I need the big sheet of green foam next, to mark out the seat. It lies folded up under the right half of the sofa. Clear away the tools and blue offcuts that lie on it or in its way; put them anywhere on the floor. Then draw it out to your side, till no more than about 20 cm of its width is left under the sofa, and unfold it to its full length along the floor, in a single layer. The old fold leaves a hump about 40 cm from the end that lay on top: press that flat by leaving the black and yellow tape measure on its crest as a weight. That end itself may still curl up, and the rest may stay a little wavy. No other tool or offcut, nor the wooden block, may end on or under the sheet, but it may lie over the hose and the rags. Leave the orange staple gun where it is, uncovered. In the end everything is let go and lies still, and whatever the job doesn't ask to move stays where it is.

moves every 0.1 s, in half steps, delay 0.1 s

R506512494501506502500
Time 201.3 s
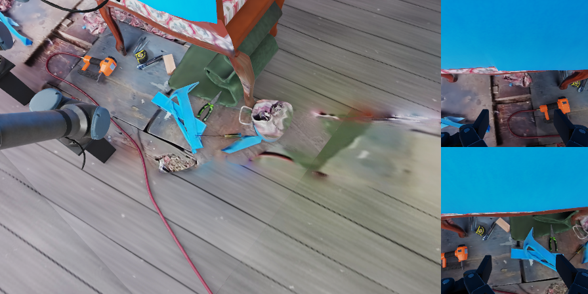C566 R406636441526588539584500446088 L253635539526589538583500444088

R511524487500512504500
R526554469501530509500
R535574457502542511500
R549600441502556515500
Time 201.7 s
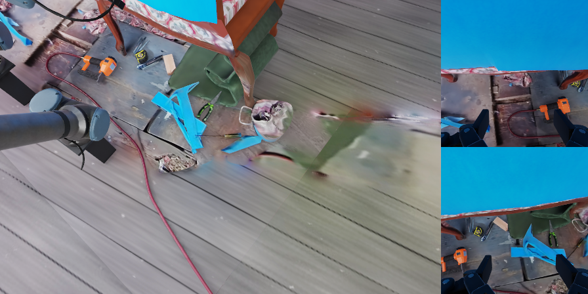C566 R409642438527589537578503437088 L253635539526589538583500444088

R553610437502560515500
R557618430503564517500
R555620431503564517500
R557620430503566517500
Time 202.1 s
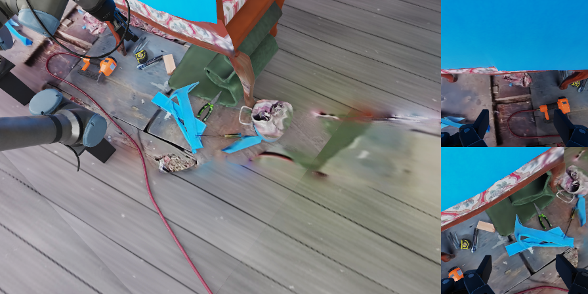C566 R418662426530592527548510413088 L253635539526589538583500444088

R556620433502566520500
R556620433502566520500
R555620431502564520500
R555620431501564518500
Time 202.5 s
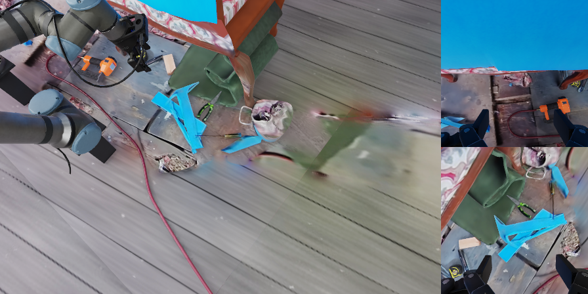C566 R428684413528595516507515401088 L253635539526589538583500444088

R555620431501566518500
R556620433501566518500
R555622431503566517500
R555622431503564517500
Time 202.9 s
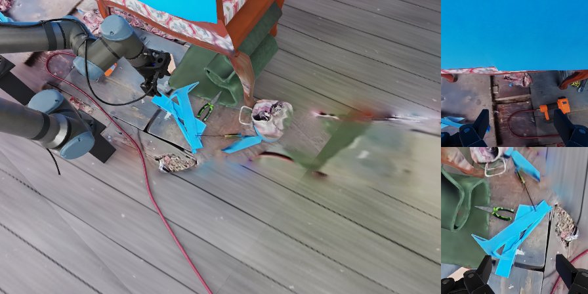C566 R438706401522597506465514408088 L253635539526589538583500444088

R555620431503566517500
R553620432502564520500
R556618433504566519500
R552620435502566520500
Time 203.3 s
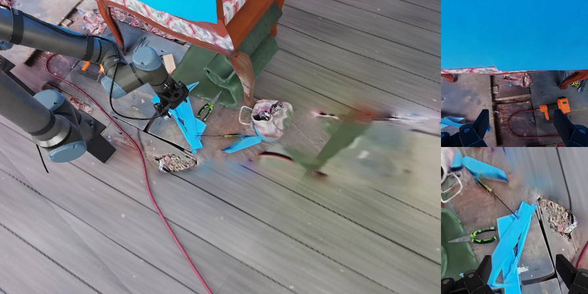C566 R448728389512599501429509430088 L253635539526589538583500444088

R552618438501568518500
R543616450502554515500
R536612458502538511500
R519606477500518504500
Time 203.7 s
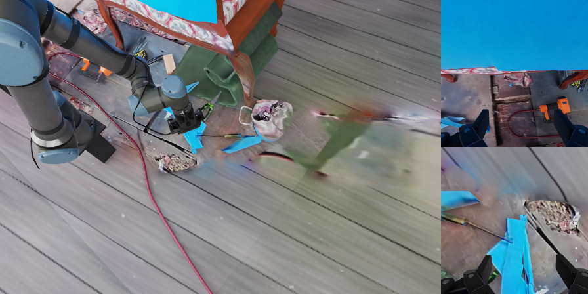C566 R456750378501600500408501462088 L253635539526589538583500444088

R512600489500508500500
R503576498
R502556499
R500526500
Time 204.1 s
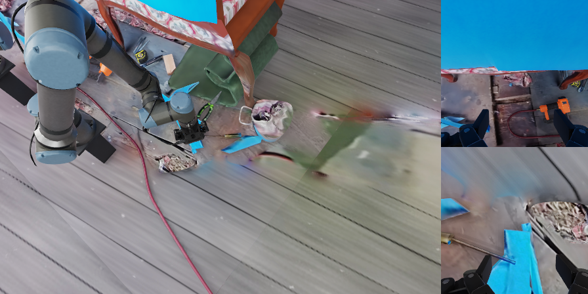C566 R458766376500600500406500467088 L253635539526589538583500444088

R500512500
hold
hold
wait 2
R511500503500488500460
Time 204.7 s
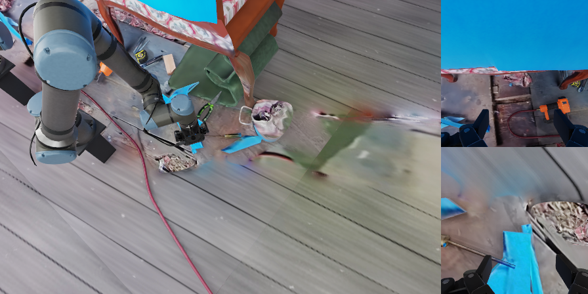C566 R458769376500600500406500467088 L253635539526589538583500444088

R522498506500476500460
R544496512500456500460
R556496516500442500477
R565496520500432500493
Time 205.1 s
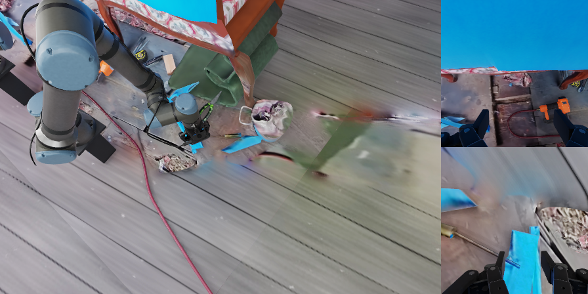C566 R463768377500600500413500450050 L253635539526589538583500444088

R565498520500430500500
R568496521500430500500
R569496520500428500500
R568496521498428501500
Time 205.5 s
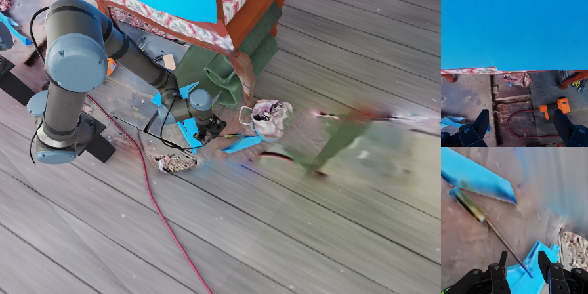C566 R476768381500600500443500418046 L253635539526589538583500444088

R567498519498428501500
R561500518500428500500
R557502518500428500500
R559514519500438500500
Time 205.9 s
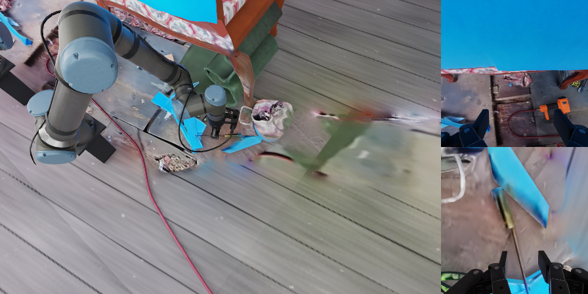C566 R487767385500600500486500401046 L253635539526589538583500444088

R566524522500444500500
R555528519500460500500
R538524513500468500500
R516514507500486500500
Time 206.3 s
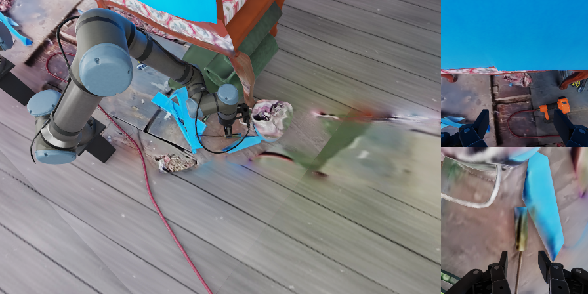C566 R498771388500600500519500402046 L253635539526589538583500444088

R506506503500494500500
hold
hold
R498518497500502500500
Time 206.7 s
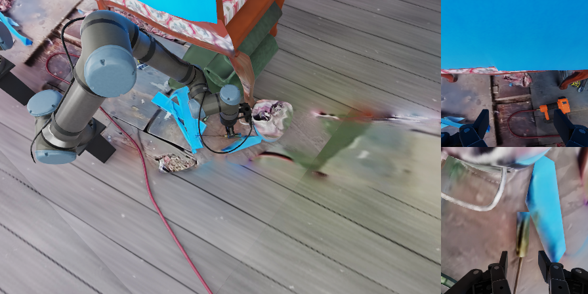C566 R499772388500600500523500403046 L253635539526589538583500444088

R496536493500506500500
R496550493500506500500
R497550495
R499546498
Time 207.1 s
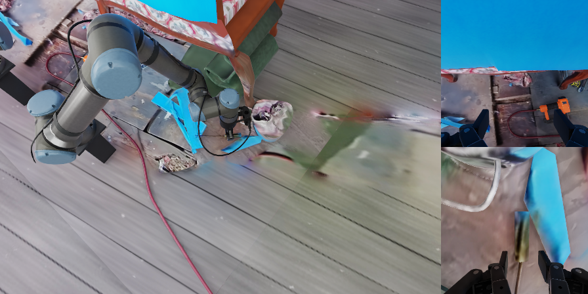C566 R499778388500600500520500402046 L253635539526589538583500444088

R502540499
R502524499500500500460
R502510499500500500460
R502500499500500500460
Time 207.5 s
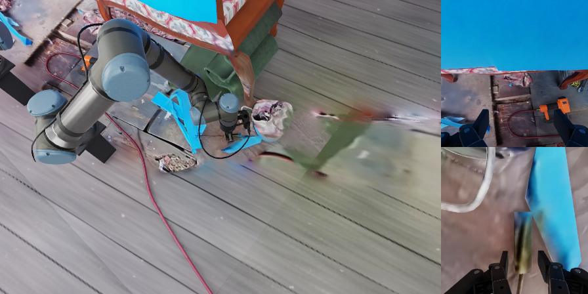C566 R498785387500600500520500402037 L253635539526589538583500444088

R502500499500500500472
R502500499500500500476
R502500499500500500476
R500500500500500500476
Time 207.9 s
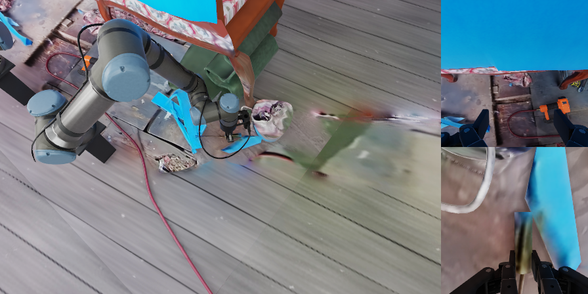C566 R499785387500600500520500402024 L253635539526589538583500444088

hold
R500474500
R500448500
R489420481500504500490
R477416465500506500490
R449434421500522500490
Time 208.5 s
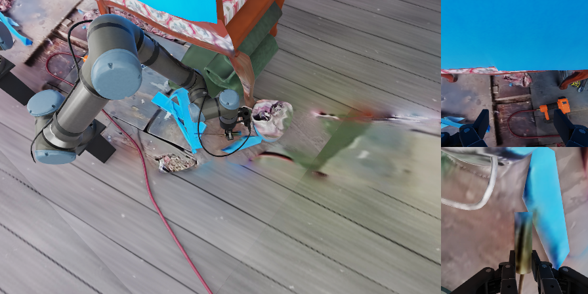C566 R498776386500600500519500402024 L253635539526589538583500444088

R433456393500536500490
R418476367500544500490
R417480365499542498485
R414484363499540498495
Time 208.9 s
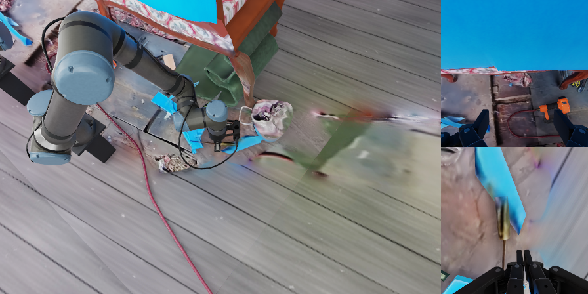C566 R485768366499600500498500400003 L253635539526589538583500444088

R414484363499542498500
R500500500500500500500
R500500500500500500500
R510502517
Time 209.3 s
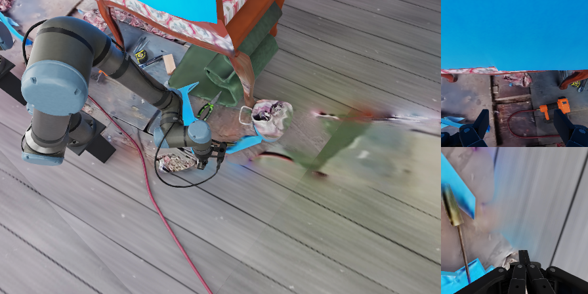C566 R476767352500600500483500401000 L253635539526589538583500444088

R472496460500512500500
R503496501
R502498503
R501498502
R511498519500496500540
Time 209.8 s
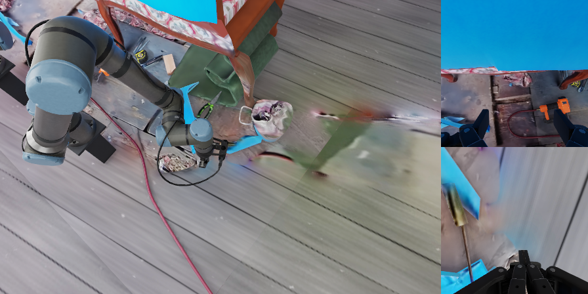C566 R475767350500600500481500402000 L253635539526589538583500444088

R521500532500492500540
R541504562500484500539
R551510579500478500525
R560514595500472500512
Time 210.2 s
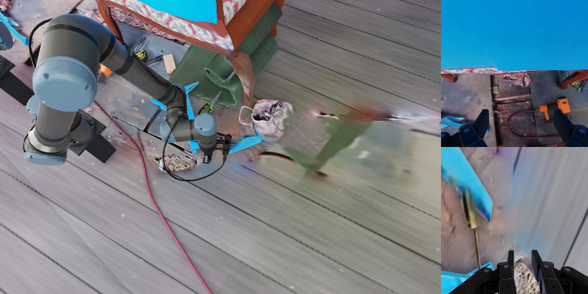C566 R480767357500600500488500401034 L253635539526589538583500444088

R561514594500472500500
R552522581500480500500
R544526567500488500500
R529526546500494500500
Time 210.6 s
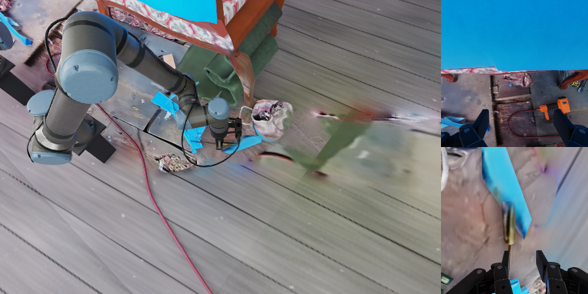C566 R490770373500600500503500400040 L253635539526589538583500444088

R522520534500494500500
R509512516
R504508507
R500502500
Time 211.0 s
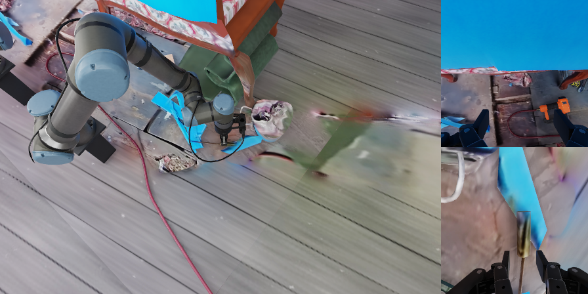C566 R494773379500600500506500400040 L253635539526589538583500444088

R500502500
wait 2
R507518496
R514536492
R514548492
R507548496
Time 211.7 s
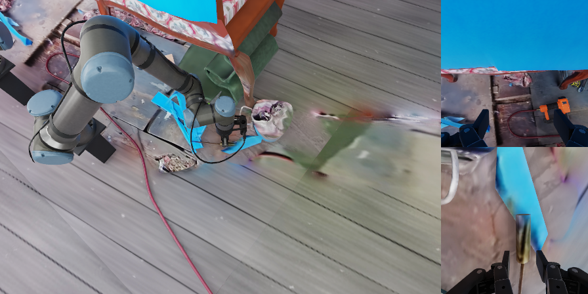C566 R495777378500600500506500400040 L253635539526589538583500444088

R502544499
R502542499
R502524499500500500460
R500512500500500500460
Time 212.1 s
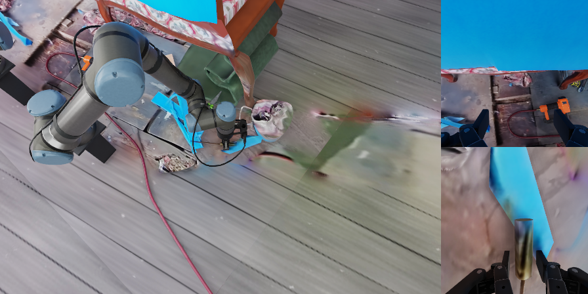C566 R496785378500600500506500400040 L253635539526589538583500444088

R500500500500500500461
R499500498500500500475
R499500498500500500475
R499500498500500500475
R499476498
R499450498
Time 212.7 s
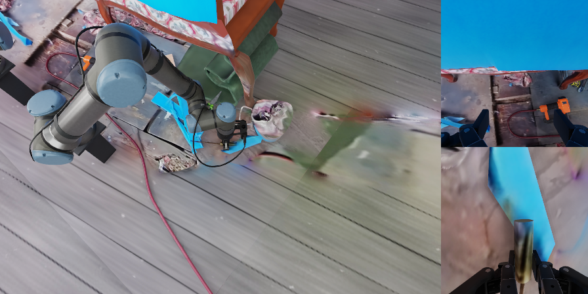C566 R496785378500600500506500400025 L253635539526589538583500444088

R490422483499502498490
R479416468499506498490
R452432429500520500490
R433454405500532500490
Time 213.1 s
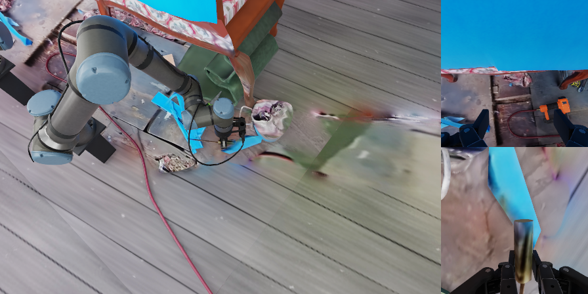C566 R493773374500600499504499400025 L253635539526589538583500444088

R417474381502540499490
R417478381501538497490
R417482377500536500490
R416484380500536500490
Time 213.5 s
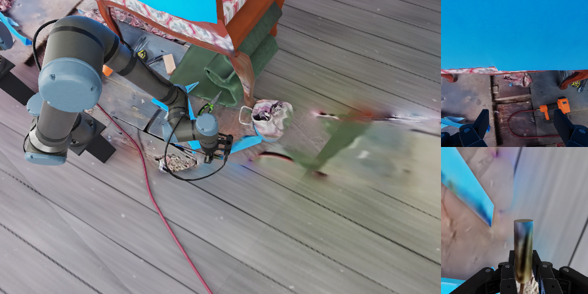C566 R478768353500600500480500402025 L253635539526589538583500444088

R413486382500536500490
R406488386499536498490
R400492391500536500490
R397496393500536500490
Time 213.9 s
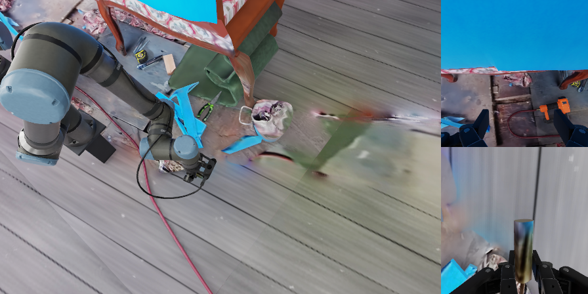C566 R461766332500600500459500409025 L253635539526589538583500444088

R394500400500536500490
R389502405499534498490
R383508410499532498490
R378510413499530498490
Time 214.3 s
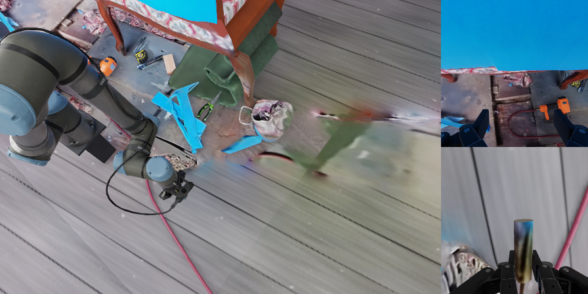C566 R441767314500600500440500420025 L253635539526589538583500444088

R376514422500528500490
R374516425500528500490
R372520431500528500490
R367524434500528500490
